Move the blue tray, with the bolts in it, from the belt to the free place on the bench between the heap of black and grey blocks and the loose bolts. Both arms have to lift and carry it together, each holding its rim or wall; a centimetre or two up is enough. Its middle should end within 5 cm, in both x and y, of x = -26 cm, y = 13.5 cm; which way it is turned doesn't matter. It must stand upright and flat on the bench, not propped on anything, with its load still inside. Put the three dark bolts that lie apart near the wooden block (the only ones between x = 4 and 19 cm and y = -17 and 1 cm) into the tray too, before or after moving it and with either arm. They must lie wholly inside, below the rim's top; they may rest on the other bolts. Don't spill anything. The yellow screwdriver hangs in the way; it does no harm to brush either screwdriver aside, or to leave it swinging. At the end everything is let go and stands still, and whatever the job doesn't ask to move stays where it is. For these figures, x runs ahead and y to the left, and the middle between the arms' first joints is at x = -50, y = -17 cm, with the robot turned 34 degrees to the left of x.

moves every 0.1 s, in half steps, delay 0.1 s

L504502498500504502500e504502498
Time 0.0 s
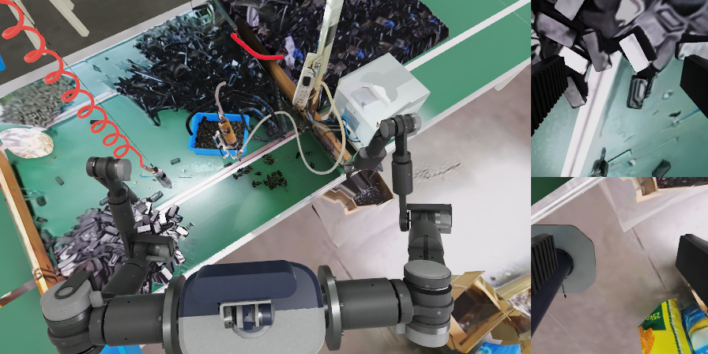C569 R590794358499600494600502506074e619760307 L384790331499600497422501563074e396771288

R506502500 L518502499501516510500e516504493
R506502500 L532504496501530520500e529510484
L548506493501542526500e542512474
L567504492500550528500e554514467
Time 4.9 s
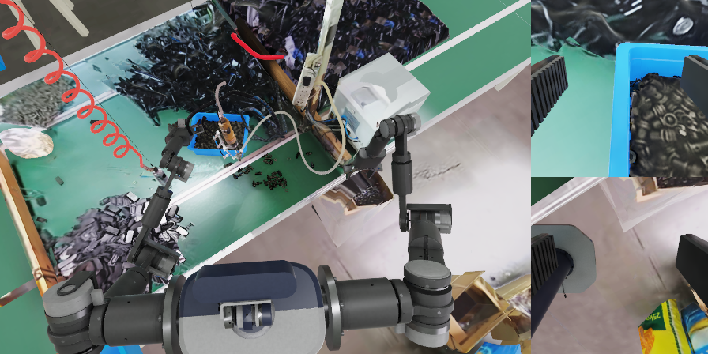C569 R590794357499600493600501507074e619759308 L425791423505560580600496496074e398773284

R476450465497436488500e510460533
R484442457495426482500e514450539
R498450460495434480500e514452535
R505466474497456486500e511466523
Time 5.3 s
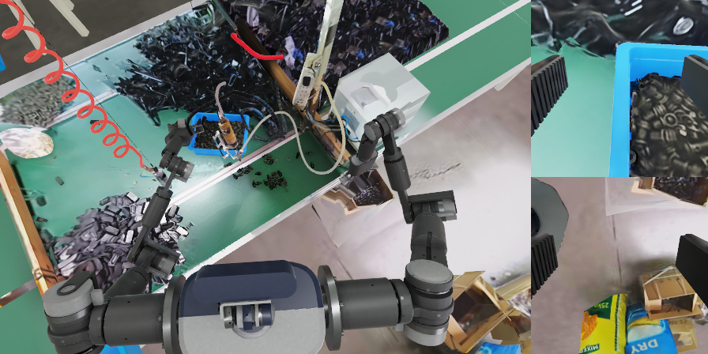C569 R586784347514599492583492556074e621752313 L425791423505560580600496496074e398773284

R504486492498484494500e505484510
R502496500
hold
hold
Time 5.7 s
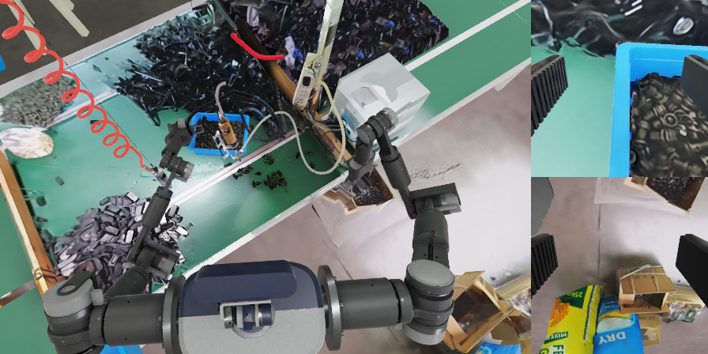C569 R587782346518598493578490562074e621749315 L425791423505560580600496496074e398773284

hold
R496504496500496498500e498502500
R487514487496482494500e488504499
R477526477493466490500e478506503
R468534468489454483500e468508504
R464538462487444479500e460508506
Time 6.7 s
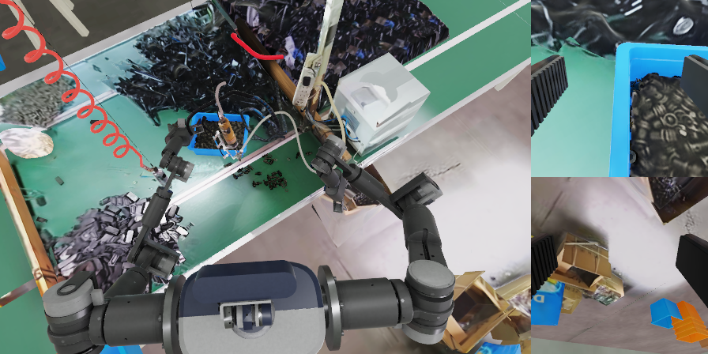C569 R578794334544590500521490597074e610751317 L425791423505560580600496496074e398773284

R481520477491448479500e468502504
R487514483493460484500e476500503
R493508490497476490500e486500503
R496502496500492496500e494500502
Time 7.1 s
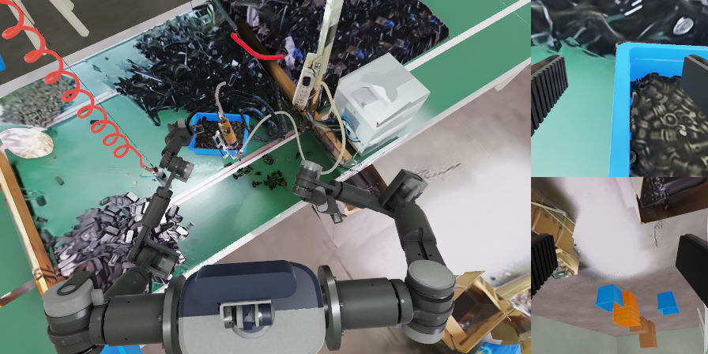C569 R575798330555583512485496599074e605751317 L425791423505560580600496496074e398773284

hold
hold
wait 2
R494502506498500502500e498498502
R473508519498500508500e492494508
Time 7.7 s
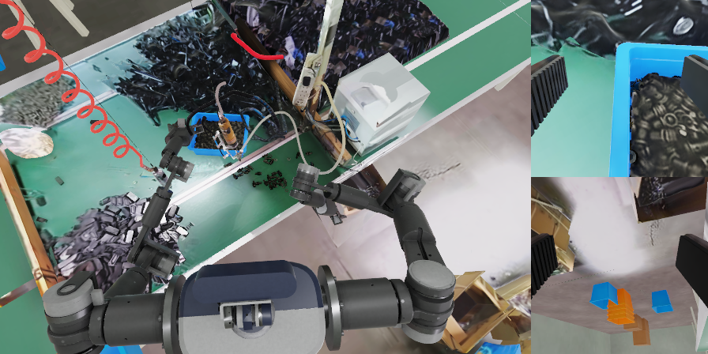C569 R574798330555583513483496599074e603751318 L425791423505560580600496496074e398773284

R448516533497500512500e481486515
R423520546495498518500e471480520
R399522558493498524500e463474524
R380522569492502530500e454466527
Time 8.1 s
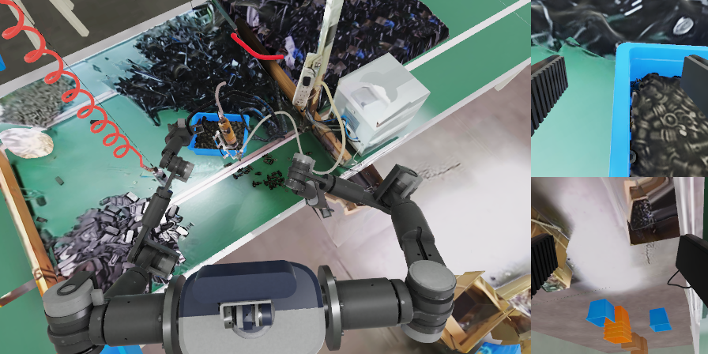C569 R558803339542590509483498598074e598747322 L425791423505560580600496496074e398773284

R365516577494502534500e450460529
R355506582494504536500e446456531
R345496585496506540500e442450529
R341486589498506542500e442448527
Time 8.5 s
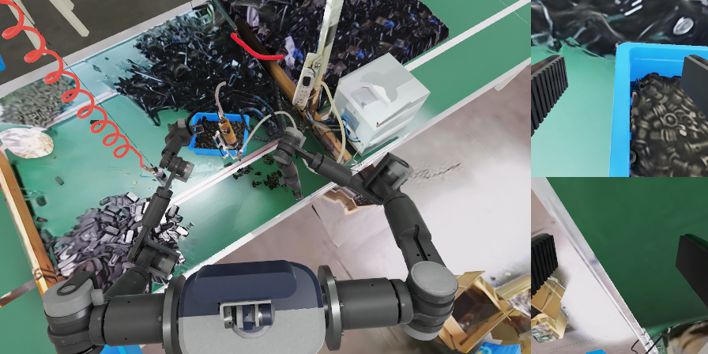C569 R526806357515599504486498599074e587738327 L425791423505560580600496496074e398773284

R347476590500508540500e443448523
R353466588502512538500e443448519
R365458585502512536500e447448515
R381454581504512534500e453452511
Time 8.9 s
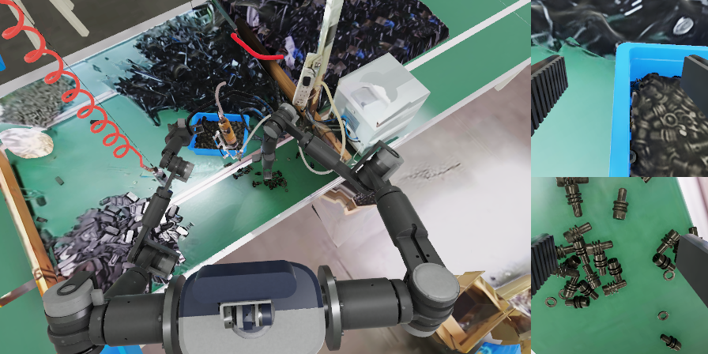C569 R497801373488599505493495600074e577729331 L425791423505560580600496496074e398773284

R402456573504512530500e461460508
R425462560505510522500e468466504
R447470545503508516500e476474503
R471480524501504510500e486484501
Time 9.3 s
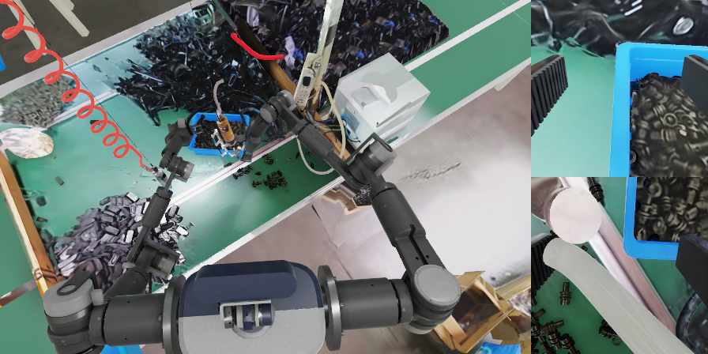C569 R476792389468594510504491600074e570721333 L425791423505560580600496496074e398773284

R490494507e496494500
R498500502
hold
hold
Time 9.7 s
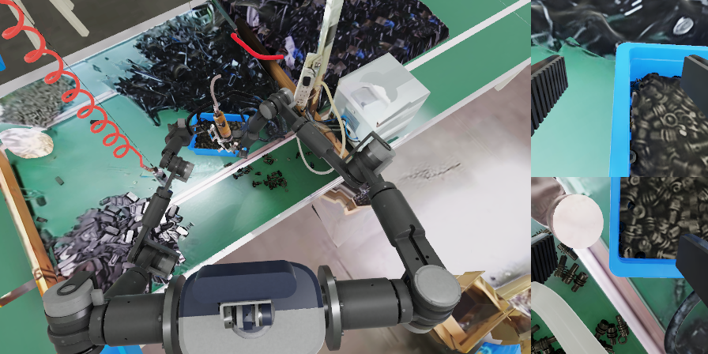C569 R475791390466593510505491599074e568720333 L425791423505560580600496496074e398773284

hold
L501514512e504498504
L504544532e514494509
L506568542e519492513
L506560532e515494511
L503528512e508496506
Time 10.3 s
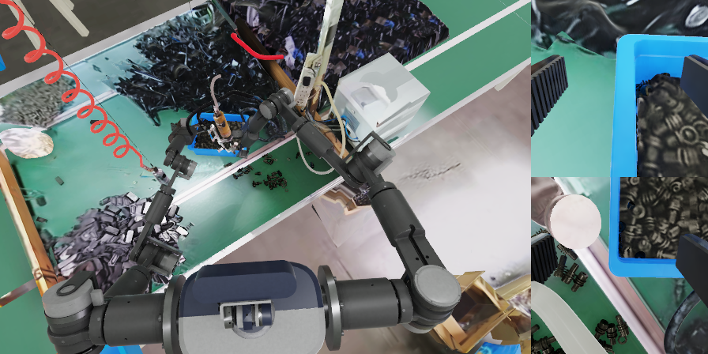C569 R475791390466593510505491599074e568720333 L426803430505560580600497496074e400772285

L500506502
hold
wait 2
R494522502e490508495
R484568505e475522487
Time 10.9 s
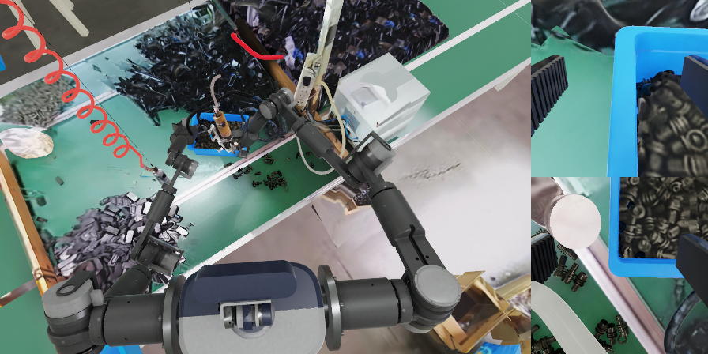C569 R475792391466593511504490599074e567721332 L426803430505560580600497496074e400772286

R484576503e471522484
R492542494e484514491
R496510494
hold
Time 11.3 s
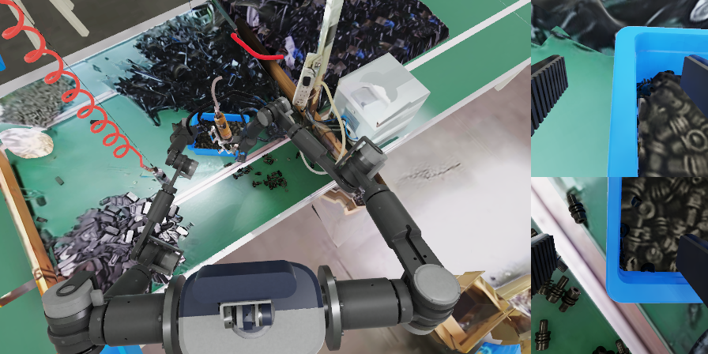C569 R472803391466593510505491599074e564723330 L426803430505560580600497496074e400772286

hold
hold
hold
hold
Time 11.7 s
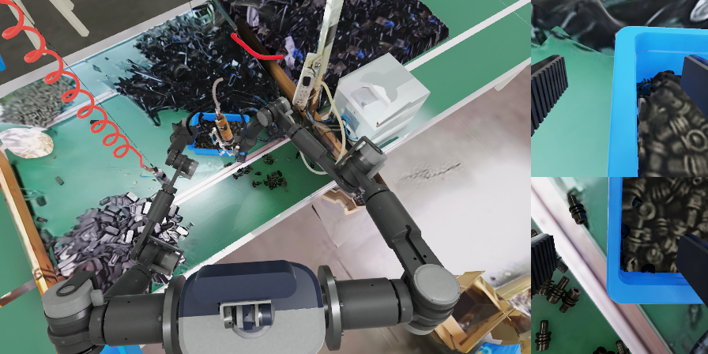C569 R472803391466593510505491599074e564723330 L426803430505560580600497496074e400772286

hold
hold
R500504500500500500460 L504502502500500500460
R500508500500500500460 L506504504500500500460
R500506500500500500460 L504500504500500500460
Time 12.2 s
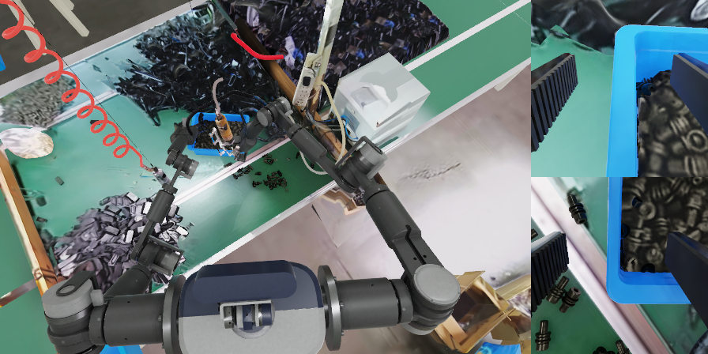C569 R472803391466593511505490599053e564723330 L426804430505561579600497496054e400771286

R500502498500500500460 L500500502500500500460e486496505
R500488498500500500475 L500488498500500500476e478494507
R500476498500500500491 L494476498500502500492
R498480498 L496480500500502500495
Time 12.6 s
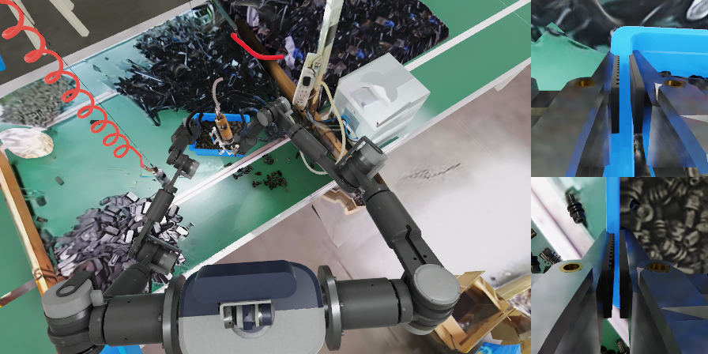C569 R473802391466594511506491599003e564723331 L427803430506562579600496496006e399771287

R496480494 L496476498
R497476490 L496470492
R495474490 L497468490e476496503
R495478490 L496474494e472496504
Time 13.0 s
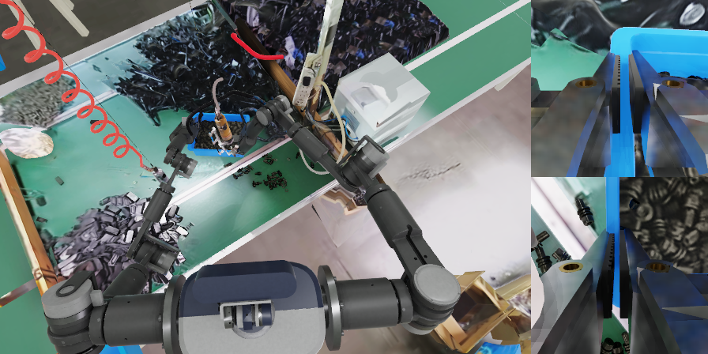C569 R473798389467594510506491599003e565723331 L427799428506562578600495496005e397771287

R498488496 L494484500
R498494500 L496492502
R498496500 L498494502
L500494502
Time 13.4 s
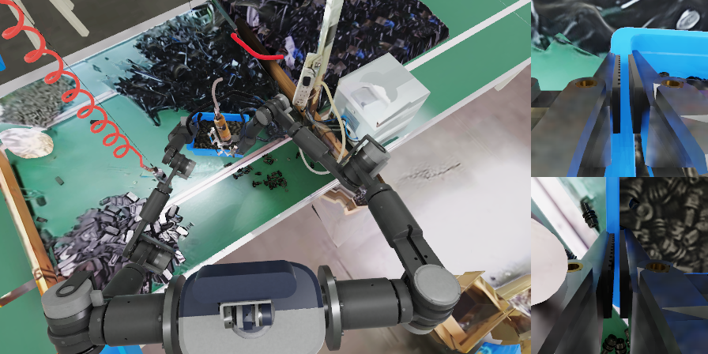C569 R472797389466594511506491599003e567723331 L427797427506562578600496496005e394770287

L500496502
L498496502
L498494502
L498494502
L500496502
L500496502
L498496502
L498494502
L500494502
R506498492502496500497 L504496492502496500496
R515498485502492500497 L509496480
R519500483500492500497 L513498475500496500496
R519500485500492500497 L509498474500494500496
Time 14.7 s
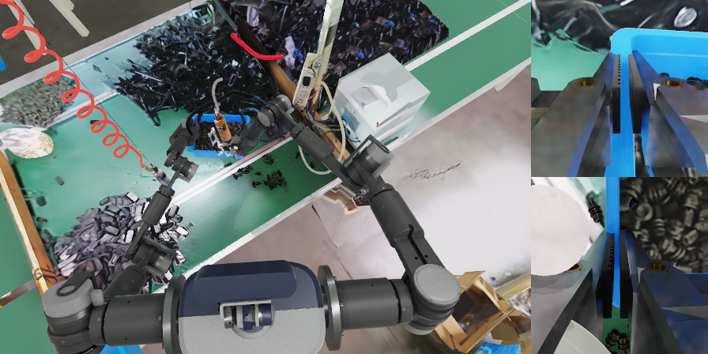C569 R475796386466593510504491600003e570724332 L428797424504561579600496499005e395772285

R519500487500492500497 L511496479500494500496e494504494
R517500487500492500497 L511498479500494500496e488502495
R515500485502492500497 L507496478502496502496
R517500483502492500497 L509496474502496500496
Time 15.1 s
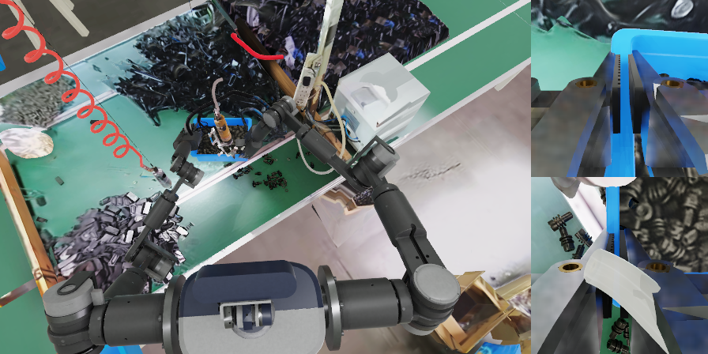C569 R478796383465593508500491600003e575726332 L430797419500561579600496503005e396773283

R517500483500490500497 L509498474500494500496
R515498487500492500497 L507498476500494500496
R513498487502492500497 L509496476502496500496e490502493
R513500483502492500497 L507498474502496500496e484502495
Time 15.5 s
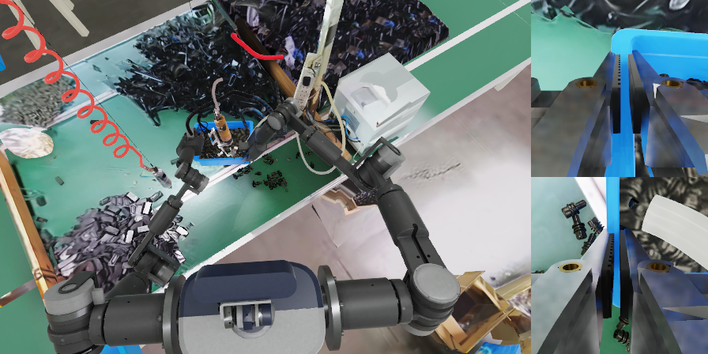C569 R481796380465594507495491599003e579728332 L432797413496562579600496508005e398775280

R513500483500492500497 L503496476500496502496
R513498483500492500497 L505496474500494500496
R511498487502492500497 L507496478
R511500485502492498497 L507498476500496500496e494502494
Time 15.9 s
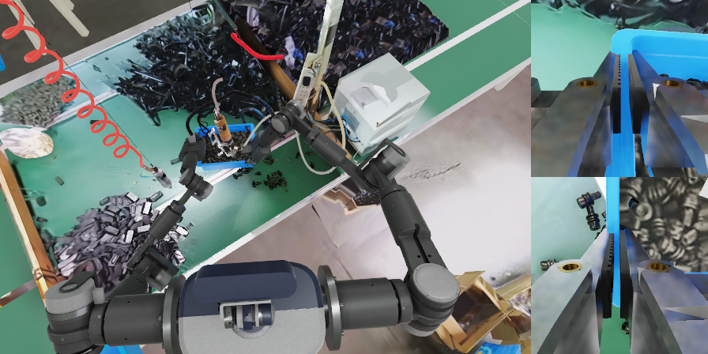C569 R484796377465593505491491599003e583729332 L433796408494561579599496511005e397776278

R511500483500492500497 L503498474500494500496e490502495
R509500482500492500497 L503496476502494502496
R511500483502492500497 L503496474502494502496
R509498484502492500497 L505498476
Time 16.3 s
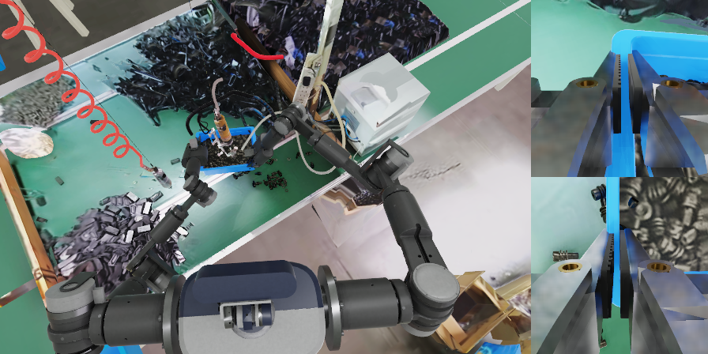C569 R486796373465594504487491599003e586730332 L434796402489561578599497516004e397777276

R507498484500492500497 L503498476500496498497e490502495
R507498482500492500497 L501498474500494500497e490500497
R507500482502492500497 L499496474502496502497
R507500480502492500497 L502498472500496500497
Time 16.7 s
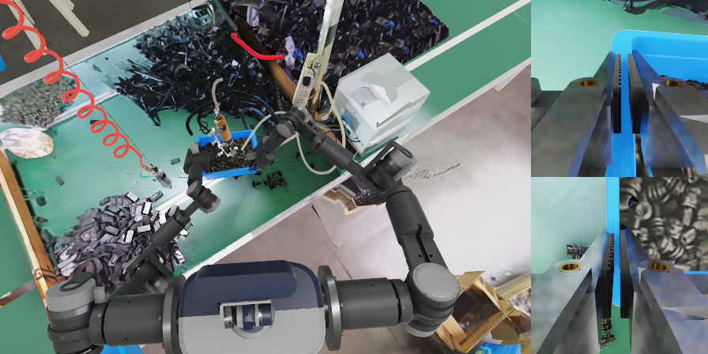C569 R488796370465594503483491598003e588731331 L434796397487561578598496519004e397777274

R505500482500492500497 L501498476500496500497
R505498484500492500496 L501496478500496500497
R505498482500492500496 L499498474500494500497e492502496
R505500480502492500496 L502498472e490502495
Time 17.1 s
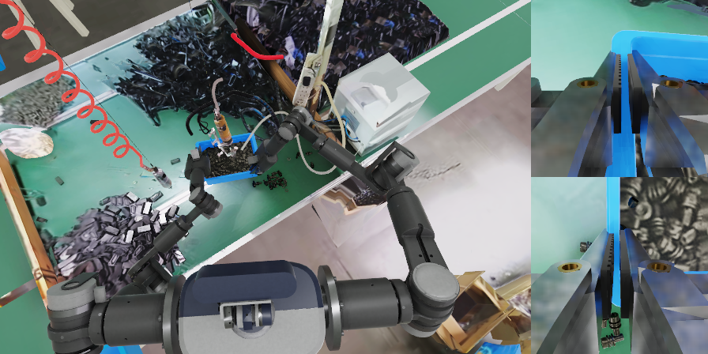C569 R489796365465594501479491597003e591732331 L434796390484562577597497524004e398779271

R503500480502494500496 L499496474502496500497
R503500482500494500496 L499498476
R503498482500494500496 L501498476500496500497
R503498480502492500496 L497498474
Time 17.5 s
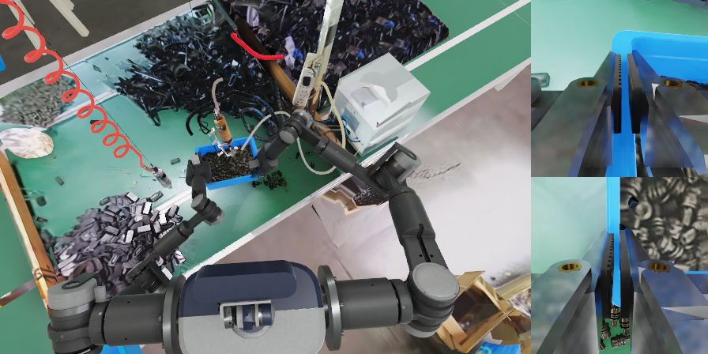C569 R490796362465594500476491597003e592733331 L434796385481561577596496526004e397779269

R503500480502492500496 L499498474500496500497e496502492
R503500480500492500496 L497500474500494500497e496502494
R501498482500494500496 L499496478
R501498482 L499496476502496500497
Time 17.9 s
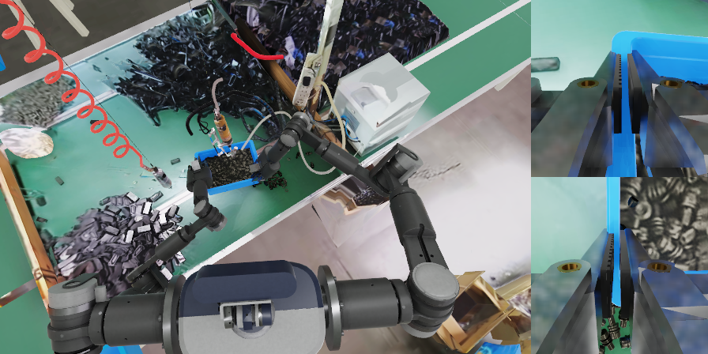C569 R490796358465594499473491596004e594733330 L434796380479561576596496529004e398780267

R501500480500494500496 L497498474
R501500480500492500496 L498500472500496500497
R499500480502492500496 L498500472
R499500480502494500496 L499498476500498500497
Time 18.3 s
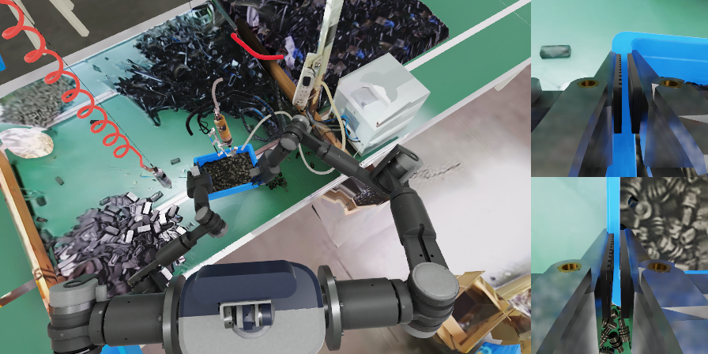C569 R490796354465594498470491595004e594734330 L434796374477561576595496532004e398781263

R499498480 L497498476500496500497
R499498478500494500496 L497498474
R499500478500492500496 L497500474500496500497
R499500478500494500496 L497500474
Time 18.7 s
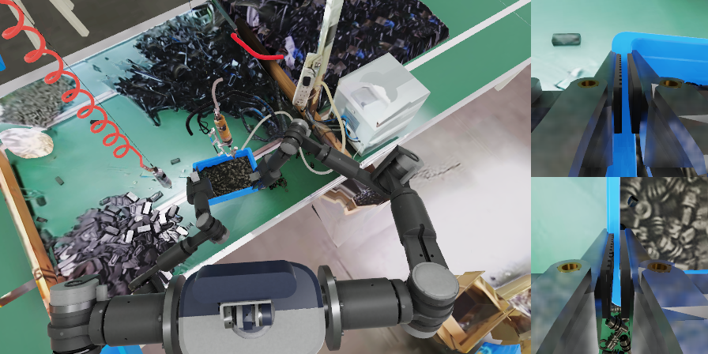C569 R490796349465594497467491594004e595735329 L433796368474561575594497535004e399782259

R501498480502494500496 L499498476e496502492
R499498480502494502496 L497498476500498500497
R499500478 L495498474500496500497
R499500478500494500496 L498498472
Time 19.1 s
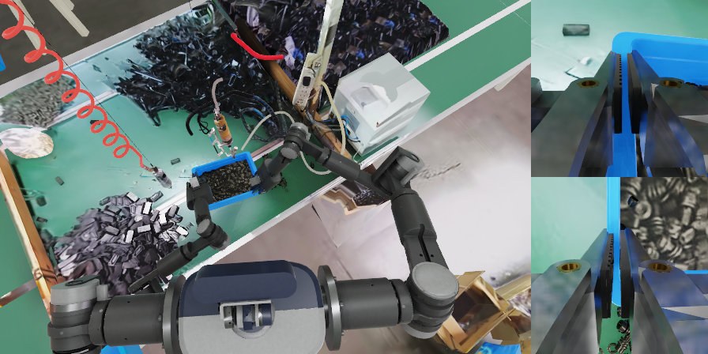C569 R490796345465593496466491593004e596736329 L433795362473561574593497537004e399783256

R499498478500494500496 L498498472502498500497
R499498478 L497500476502496500497
R499500478500496500496 L499502476
R499498476500494500496 L499500474
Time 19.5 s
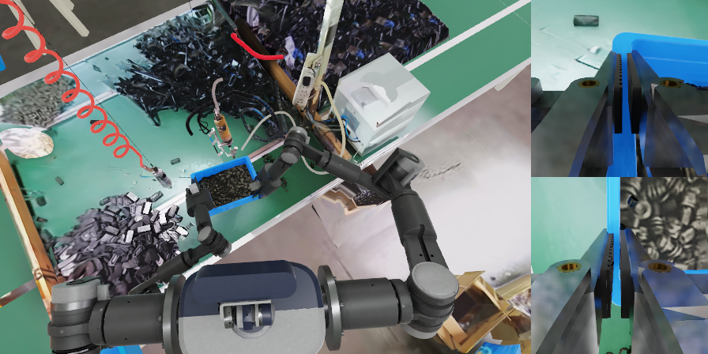C569 R490796341465594495464491593004e597736328 L432795357471561574592496539004e399784252

R499498476 L498498472500498500497
R499500476 L498498472
R501500478502494500496 L499500476500498500497
R501500478 L499500476
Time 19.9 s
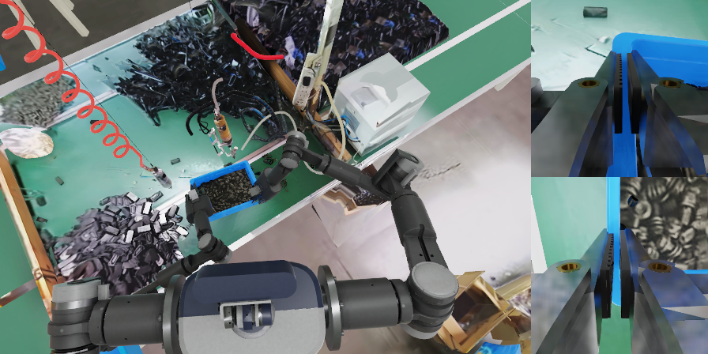C569 R490796336465594494462491592004e597737328 L432795351470561574591496540003e399784249

R501500476 L501500474500498500497
R501500484 L501500484
R501502486 L501502486
R501502484e506494502 L499502482
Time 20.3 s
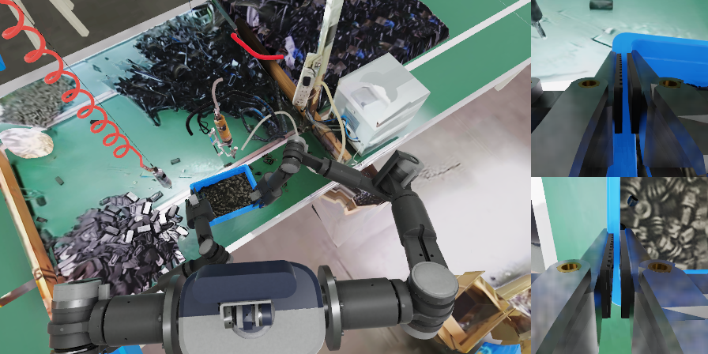C569 R491796332465594494461491592004e598738328 L432796347470561573591496541003e400785246

R501502484500496500496e508492504 L501502484e509502476
R503504486 L501504486500498500498e511502477
R503506486 L501508484
R501506488 L501506488
